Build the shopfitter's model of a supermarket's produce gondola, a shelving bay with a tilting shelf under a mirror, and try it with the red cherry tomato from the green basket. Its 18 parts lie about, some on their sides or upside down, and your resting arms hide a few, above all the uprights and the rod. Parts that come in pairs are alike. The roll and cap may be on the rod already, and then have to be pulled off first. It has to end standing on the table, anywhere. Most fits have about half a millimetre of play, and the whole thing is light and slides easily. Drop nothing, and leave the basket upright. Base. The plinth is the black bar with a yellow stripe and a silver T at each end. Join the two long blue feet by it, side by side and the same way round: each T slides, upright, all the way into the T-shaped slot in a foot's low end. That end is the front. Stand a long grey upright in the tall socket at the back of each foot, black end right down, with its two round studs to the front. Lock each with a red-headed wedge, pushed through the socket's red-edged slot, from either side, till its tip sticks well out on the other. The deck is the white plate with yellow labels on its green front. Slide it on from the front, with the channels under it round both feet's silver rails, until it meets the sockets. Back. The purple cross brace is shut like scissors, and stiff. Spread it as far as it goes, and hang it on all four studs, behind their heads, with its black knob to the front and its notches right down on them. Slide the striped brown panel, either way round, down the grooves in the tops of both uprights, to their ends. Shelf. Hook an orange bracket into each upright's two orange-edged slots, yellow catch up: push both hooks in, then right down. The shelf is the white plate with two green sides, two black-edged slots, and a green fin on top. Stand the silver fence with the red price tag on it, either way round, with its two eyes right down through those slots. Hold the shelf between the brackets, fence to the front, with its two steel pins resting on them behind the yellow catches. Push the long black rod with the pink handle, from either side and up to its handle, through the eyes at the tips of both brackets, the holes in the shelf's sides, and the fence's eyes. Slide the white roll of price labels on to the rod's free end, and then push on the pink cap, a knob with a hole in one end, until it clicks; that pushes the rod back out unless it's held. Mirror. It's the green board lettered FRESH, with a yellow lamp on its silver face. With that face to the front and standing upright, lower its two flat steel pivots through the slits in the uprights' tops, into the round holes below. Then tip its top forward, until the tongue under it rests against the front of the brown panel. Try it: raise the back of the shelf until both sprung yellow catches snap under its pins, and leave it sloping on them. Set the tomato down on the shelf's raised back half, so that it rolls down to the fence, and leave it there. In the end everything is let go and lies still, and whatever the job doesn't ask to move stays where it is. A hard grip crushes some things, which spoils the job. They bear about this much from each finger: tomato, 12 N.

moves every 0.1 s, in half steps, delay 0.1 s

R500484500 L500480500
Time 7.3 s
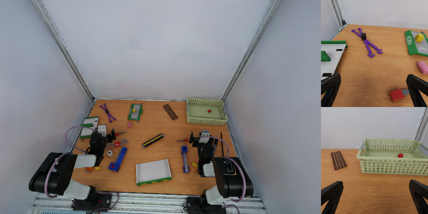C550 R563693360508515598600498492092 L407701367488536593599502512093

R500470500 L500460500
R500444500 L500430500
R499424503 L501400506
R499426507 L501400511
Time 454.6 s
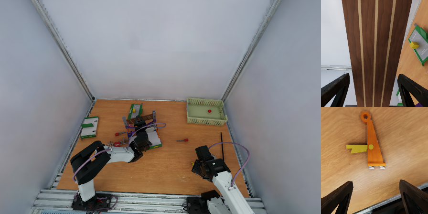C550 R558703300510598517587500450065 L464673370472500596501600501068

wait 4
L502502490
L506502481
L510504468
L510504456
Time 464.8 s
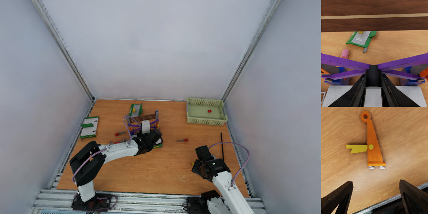C550 R558703300510598517587500450065 L473695365482548586598505518021

L564504500499526494490
L563504498499526494490
L559504496499522494490
L558504494499522494490
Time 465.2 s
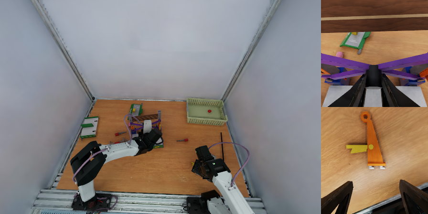C550 R558703300510598517587500450065 L475694366486548587599505513021

L558504494499522494490
L557504492499522494490
L557504492499522494490
L557504492499520494490
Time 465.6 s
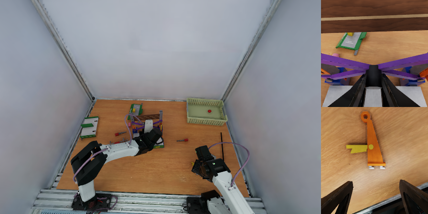C550 R558703300510598517587500450065 L478694367490548587599505509021

L552506490499518494490
L546506489499514494490
L544508490499514494490
L544508488499514494490
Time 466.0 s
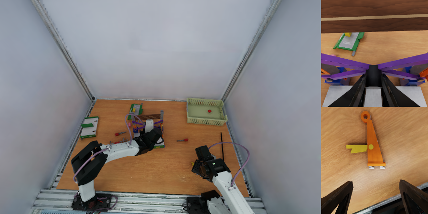C550 R558703300510598517587500450065 L478694367491547588600505507021

L544508488499514494490
L544508488499514494490
L542508489499512494490
L539506488499512494490
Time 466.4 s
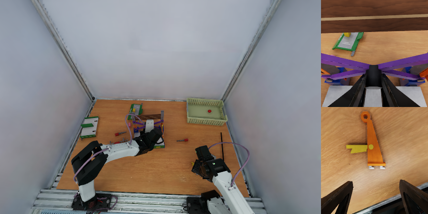C550 R558703300510598517587500450065 L479694367492547588600505506021

L531506490497510495490
L521506493495508496490
L512506496495504498490
L504504498
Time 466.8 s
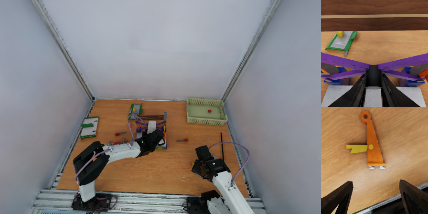C550 R558703300510598517587500450065 L483695366497546589600503502020

L501504497
L497504499
L496504497
L496504497
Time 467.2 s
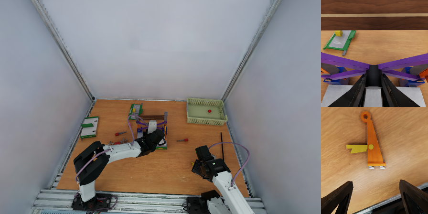C550 R558703300510598517587500450065 L484695366497547588600502502020

L495504498
L495504498
L495504498
L495504498
L495504498
L496502500498500501526
L497502499498500501526
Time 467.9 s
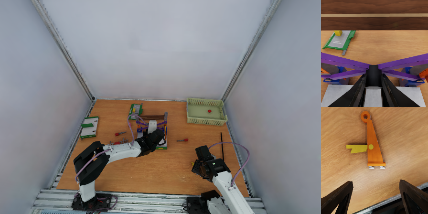C550 R558703300510598517587500450065 L484695366498548588600502502021

L497502499500500500524
L487484509509492500500
L480476518513486500500
L479474520516486500500
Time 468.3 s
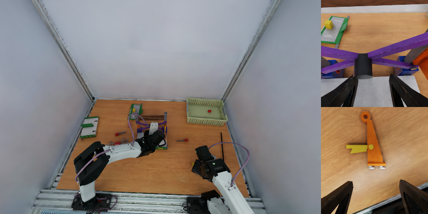C550 R558703300510598517587500450065 L487698363503554584600502495045

L479474520516486500500
L480474518516486500500
L482478517513488500500
L485484510510490502500
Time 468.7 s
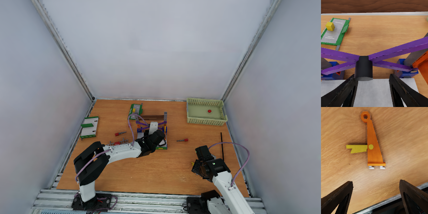C550 R558703300510598517587500450065 L487697364502551586600501497045

L488490507506492503500
L490494503504496503500
L494498501
hold
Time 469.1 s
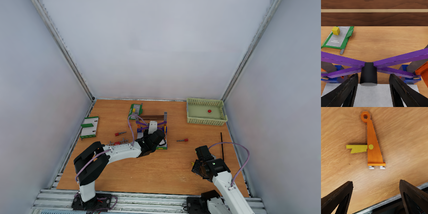C550 R558703300510598517587500450065 L486695365499548588600502500045

hold
L497504499
hold
hold
hold
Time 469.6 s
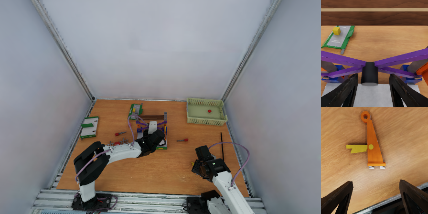C550 R558703300510598517587500450065 L485695365499548588600502500045

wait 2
R493490508498494501500 L502494490
R486482516498488501500 L500488479
R490498515500490500500 L502480465
R495516512503496501500 L502470453
R504546503503502501500 L503464451
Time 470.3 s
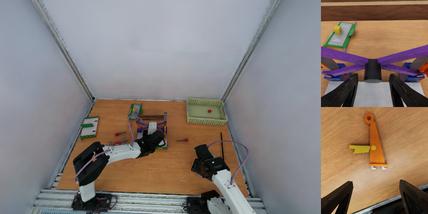C550 R557702302510598517588499452065 L484696364498549587600503500045

R510568497503506501500 L503466451
R510564497502506499500 L501466454497498499500
R506546508505504502500 L497466456496500502500
R501522515507502501500 L500440436493506499500
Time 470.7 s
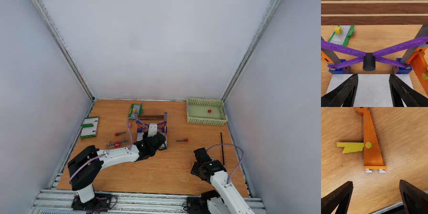C550 R558712300511598515587498451065 L486691357501550587600502498045

R502512512505502502500 L503410417492510498500
R501508506 L496382391487516498500
R504508503 L488368375485520497500
R502508499 L457384389480520504500
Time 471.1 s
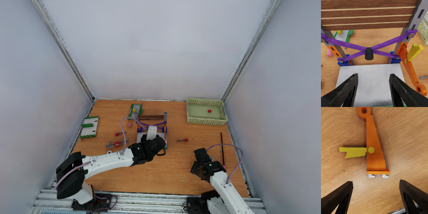C550 R558712301510598518587500450065 L486679346507552585600501492045

R504508498 L428412404474520514500
R501508497 L390466459463518533500
R501504497 L363508503457516548500
L339534530453520557500
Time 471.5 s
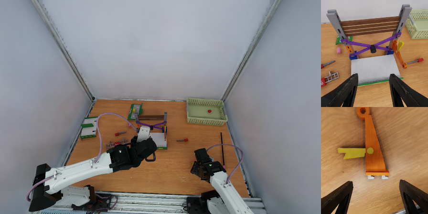C550 R558713301511598518587500450065 L474664336511561578598504483045

L330544530449526557500
L334540503444540548500
L337538483440546541500
L346540462439550526500
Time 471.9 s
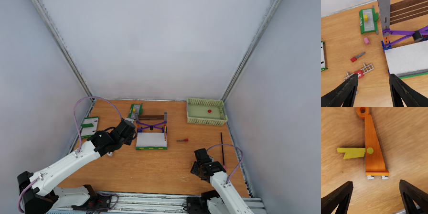C550 R558713301511598518587500450065 L444667344497578563595522477045

L357544449439552512500
L382544457445542491500
L404544470450532475500
L446534479462526468500
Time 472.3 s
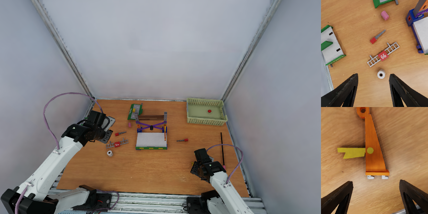C550 R558713301510598518587500450065 L420671342498589545592520465045

L476526488473522467500
L509506491486520474500
L521492493494516480500
L525486496497512486500
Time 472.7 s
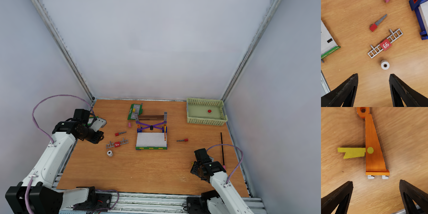C550 R558713301510598518587500450065 L411677341510594532591505459045

L521486498497508490500
L517488498498506492500
L515490499498504492500
L514492497498504492500
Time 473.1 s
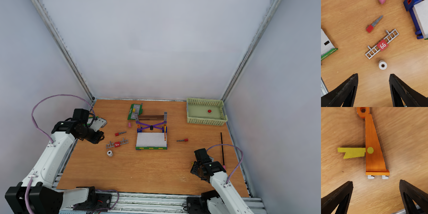C550 R558713301510598518587500450065 L412676340513594532590503456045

L511496499497502495500
L506498499
hold
hold
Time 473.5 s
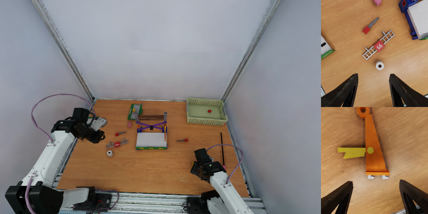C550 R558713301510598518587500450065 L414675340516594530589499455045

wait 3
R502516504
R506528506
R506534508
R502524512
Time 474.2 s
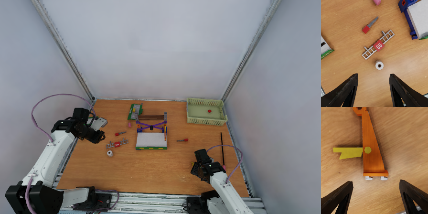C550 R559715300511598516586499449065 L414675340516594530589499455045

R499518519506498499500
R499514519506498499500
R500516516
R503518514
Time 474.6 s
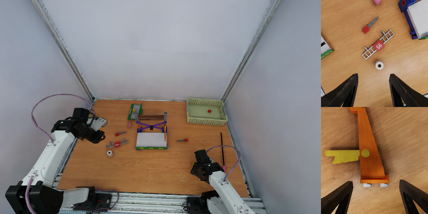C550 R559719301511598516586499449065 L414675340516594530589499455045

R503518514
R503518514
R501512515506498499500
R500504513506498499500
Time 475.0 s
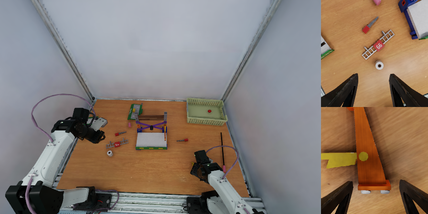C550 R560722302511598516586499449065 L414675340516594530589499455045

R499500512
R500500509
R501500506
R501500506
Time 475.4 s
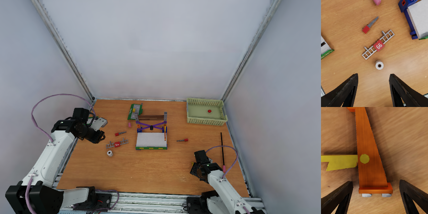C550 R559722302511598517586499449065 L413675340516594530589499455045

R501500506
R501500506
R501500506
R501500506
R503500505
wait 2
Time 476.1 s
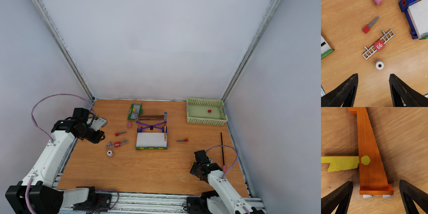C550 R560722303511598518586499450065 L413675340516594530589499455045

hold
hold
hold
hold
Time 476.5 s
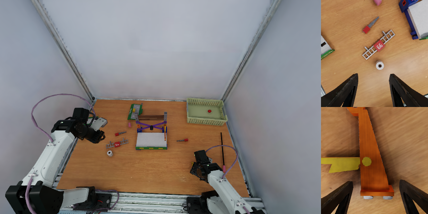C550 R560722303511598519587500450065 L413675340516594530589500455045

hold
R501500497498500501460
R501500497498500501460
R499500498498500501460
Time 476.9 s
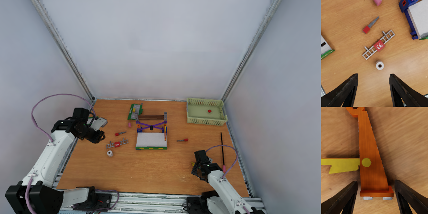C550 R560722303512598519586499450040 L413675340516594530589500455045

R496500497498500501460
R496500497498500501460
R496498497498500501460
hold
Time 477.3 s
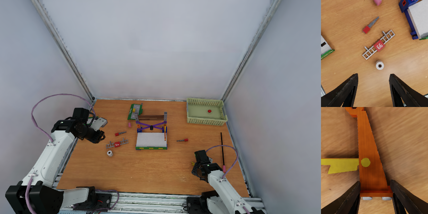C550 R560722303512598519586499450040 L413675340516594530589500455045

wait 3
R498486501 L513506500501510506500
R498472501 L528512497503518514500
R498454501 L555522493509534529489
R498438501 L575532487513548541489
R498432508 L585538482520558550492
R498436508 L584536482528560556500
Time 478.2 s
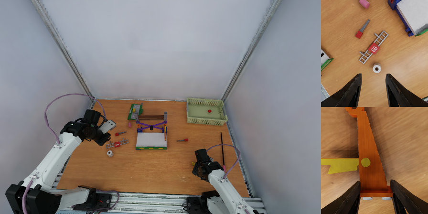C550 R560716303512598517586499450041 L427678338510594533576514436035

R498442505498490501490 L584530480535562556500
R497444506495480498490 L583522478543560554500
R486434516491456500490 L584512471550560551500
R475426525485434501490 L584506466555560548500
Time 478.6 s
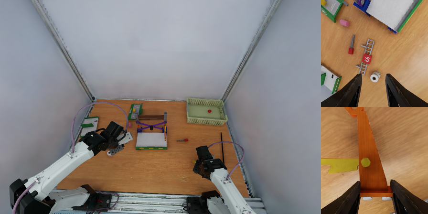C550 R560710304511598517588498453041 L442682332503590543546537420035

R458424532482416505490 L583496456561558542500
R445428532480404509490 L584490448565556538500
R435432528482396514490 L579482435569554531500
R429432524484392517490 L574474426572554525500
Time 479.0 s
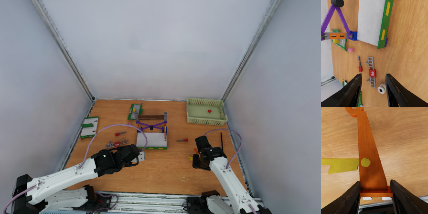C550 R553699310504600509600497492041 L460683319510575566503566425035

R426432524488392520490 L564468416575552517500
R423436521489392522490 L554464410575550510500
R419438518491392525490 L538468436563536503500
R419440514492392527490 L525474466552522499500
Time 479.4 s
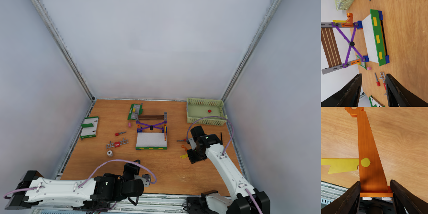C550 R545692315494600503594504534041 L471681303530556577479583448035

R412446513494394531490 L512484510538506498500
R404454508495396532490 L507492530527498499500
R386470504494398540490 L504496532518496499500
R370482499494398544490 L504498529512496501500
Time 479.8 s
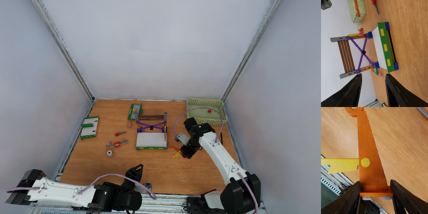C550 R533686320484599494567515573041 L475679301538544582477590463035

R359492496495400550490 L498500522511496503500
R352496495498402556490 L495504516509496504500
R352496495501406561490 L492508511508496507500
R351494498504410566490 L488510511506496508500
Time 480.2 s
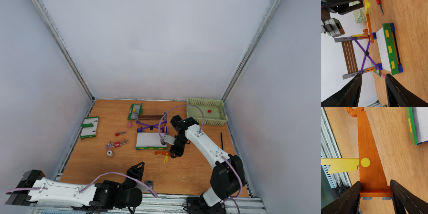C550 R512689319473593476518530594040 L477677303539541583479591465035

R361492499506418567490 L488512511506496508500
R372490498509424568490 L488512511506496508500
R399484497509442559490 L488510511506496506500
R419478498507454551490 L493504508505496504500
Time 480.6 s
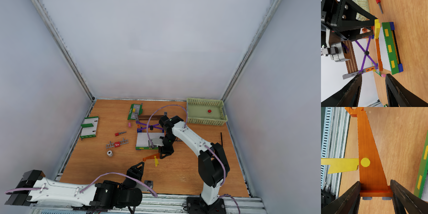C550 R497693319464586465481530593040 L476679303538541583477591466035

R444474498505472538490 L496500505
R459472499504482529490
R470472495502490521490
R475474495501492518490
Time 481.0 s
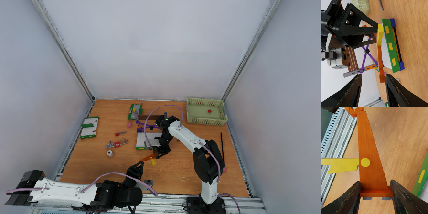C550 R491693319459583461466525590041 L475679304536540584476591467035

R475474495500494516490
R476474497500494516490
R479478495500496513490
R488486495498498510490
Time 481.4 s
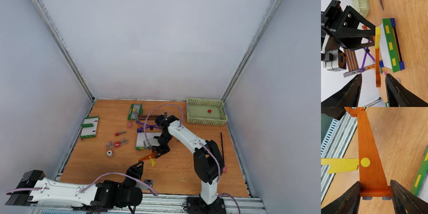C550 R489691320456581461462522590041 L475679304536540585476591467035

R494494494
R499496498
hold
hold
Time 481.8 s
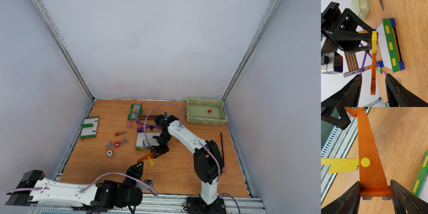C550 R488689319453579460461522589041 L475679304536540585476591467035

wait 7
L508506514
L513510525
L515514533
L516516521
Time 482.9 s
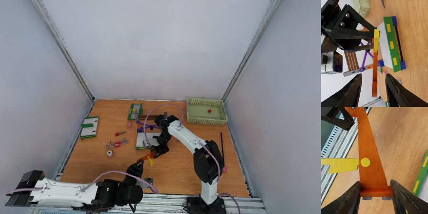C550 R488689319453579460461522589041 L475679308533539586478592467035

L517516516
L520512512498506501500
L517514516
L515516515
